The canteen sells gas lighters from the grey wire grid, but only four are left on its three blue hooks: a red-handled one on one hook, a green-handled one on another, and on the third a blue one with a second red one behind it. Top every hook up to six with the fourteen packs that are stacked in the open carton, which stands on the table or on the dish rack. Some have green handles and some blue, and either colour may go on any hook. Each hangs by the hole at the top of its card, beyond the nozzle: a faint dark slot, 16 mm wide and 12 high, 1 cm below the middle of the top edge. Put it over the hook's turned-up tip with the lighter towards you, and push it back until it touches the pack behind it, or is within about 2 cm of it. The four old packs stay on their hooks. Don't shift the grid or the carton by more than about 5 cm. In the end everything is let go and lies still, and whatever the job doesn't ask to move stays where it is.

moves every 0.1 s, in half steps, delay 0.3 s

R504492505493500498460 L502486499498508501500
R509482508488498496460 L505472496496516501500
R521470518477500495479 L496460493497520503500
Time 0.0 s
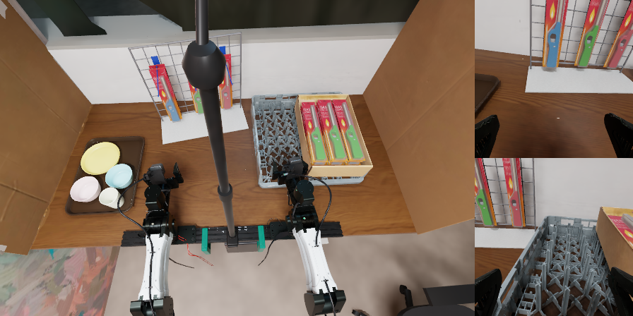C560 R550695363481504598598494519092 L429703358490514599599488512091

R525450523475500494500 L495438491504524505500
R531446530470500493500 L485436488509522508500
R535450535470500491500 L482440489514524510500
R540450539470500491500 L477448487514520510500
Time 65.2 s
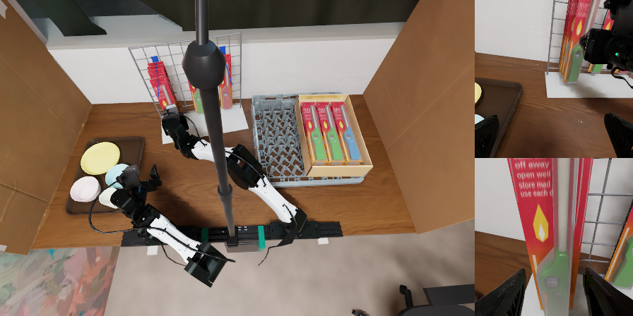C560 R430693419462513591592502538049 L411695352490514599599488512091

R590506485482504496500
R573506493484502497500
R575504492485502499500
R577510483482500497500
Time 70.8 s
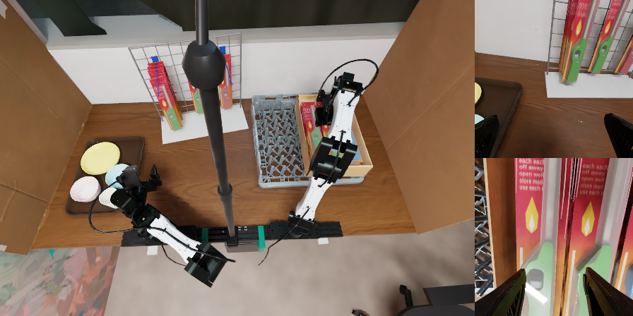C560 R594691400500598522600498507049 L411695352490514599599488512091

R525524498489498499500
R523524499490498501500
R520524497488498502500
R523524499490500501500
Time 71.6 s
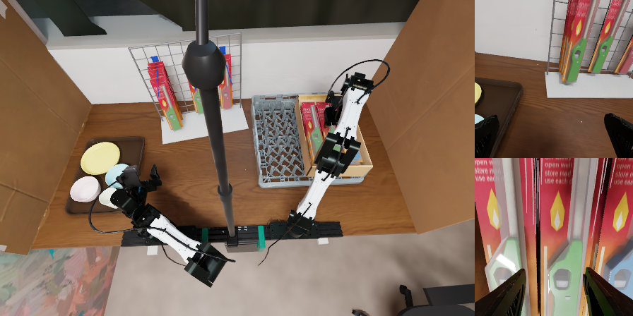C560 R602693399500599515600500503049 L411695352490514599599488512091

R504520499494496500500
R504520499494496500500
R504520499494496500500
R504520499494496500500
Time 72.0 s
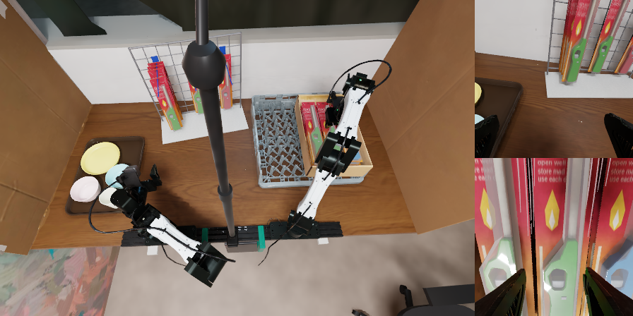C560 R603693399500599514600500502049 L411695352490514599599488512091

R504516499494498500500
R501510497
R499504498
hold
hold
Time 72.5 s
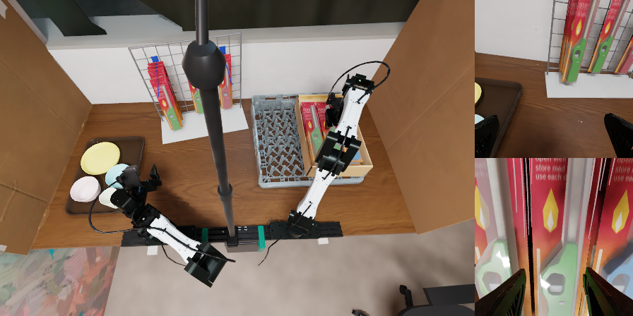C560 R604695399500599511600500504049 L411695352490514599599488512091

R505508490499504503505
R513516481495508504505
R510516480495508504500
R504508488498506501500
R499502496
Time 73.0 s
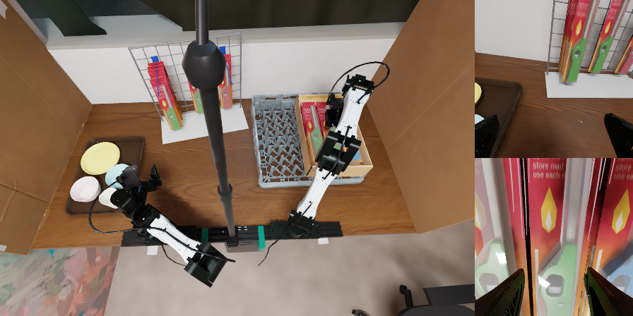C560 R605696398499599510600500503052 L411695352490514599599488512091

R497498497
R495496497
R495496497
R495492497
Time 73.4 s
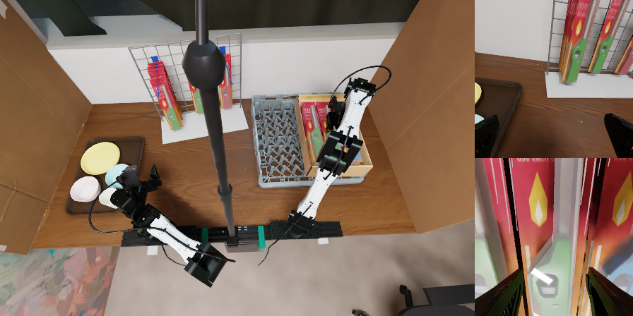C560 R606699397499600508600501501054 L411695352490514599599488512091

R497488499
R497498499
R497512499500502500500
R497524497
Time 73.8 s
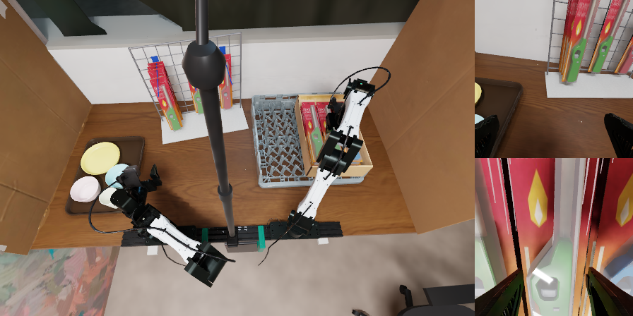C560 R606699396498600507600502501054 L411695352490514599599488512091

R499530498
R499520498
R500508500502500499500
R500500500502500499489
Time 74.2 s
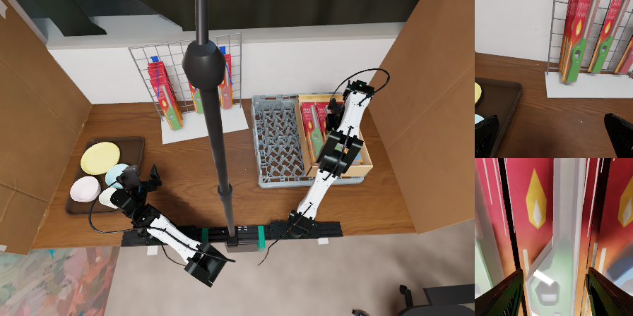C560 R606702396499600508600501500054 L411695352490514599599488512091

R499500498502500499489
R497500499500500500494
hold
hold
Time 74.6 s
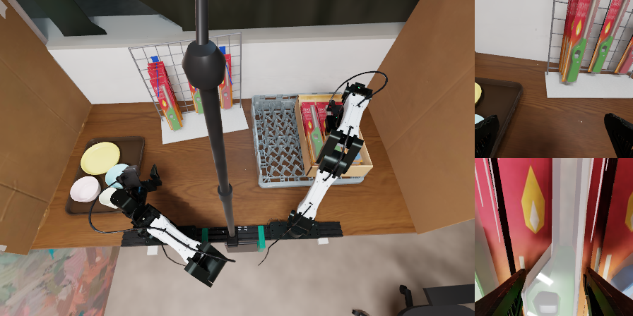C560 R606704396499600508600501500046 L411695352490514599599488512091

hold
R500500500501500502460
R500500500501500502460
R500500500500500500465
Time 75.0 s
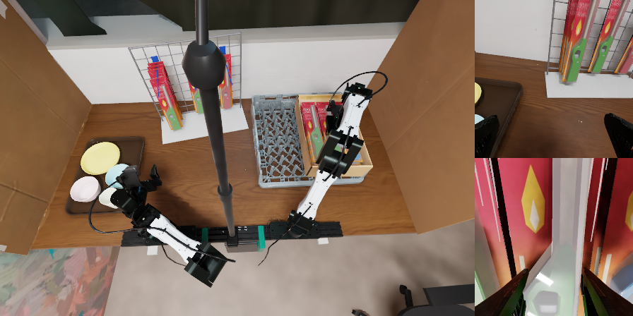C560 R606704396499600508600501500044 L411695352490514599599488512091

R498500501500498500465
R500500500500500500465
R503494503496500501490
R504488507491500505490
R506450511504500499490
R509426514516502491490
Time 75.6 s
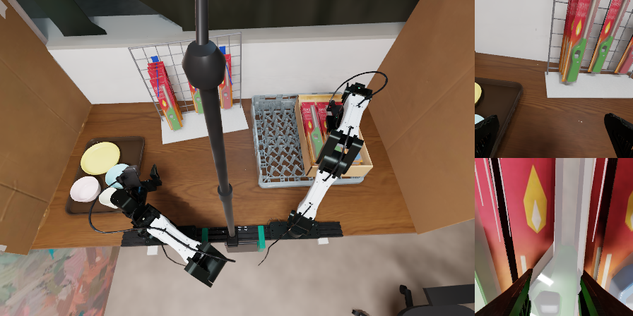C560 R606703396499600508600501500036 L411695352490514599599488512091

R478428511518500490490
R452432514517498488490
R445444512515498489490
R431462508511498490490
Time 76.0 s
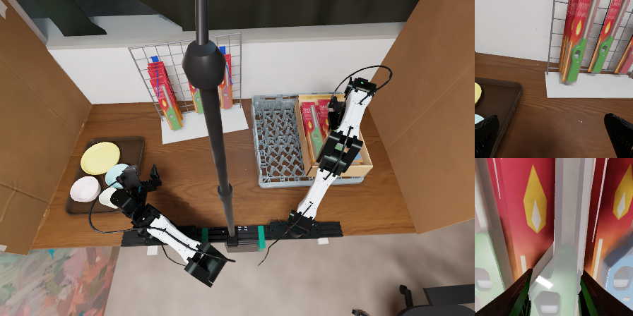C560 R606697395499600508600501499036 L411695352490514599599488512091

R428478505510502491490
R421484503507502489490
R417484502509502489490
R418486502511502488490
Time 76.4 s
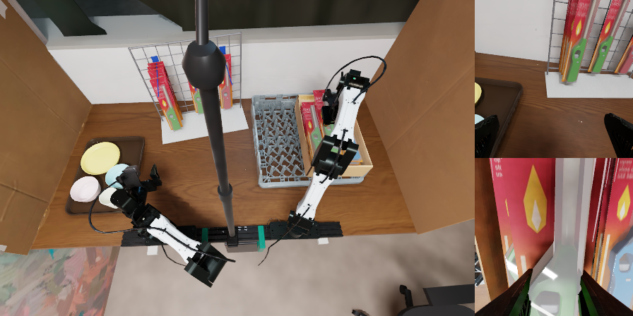C560 R596688397504599516600496502036 L411695352490514599599488512091

R420490501511504488490
R449494500508504491490
R450496502510504491490
R442498502511504490490
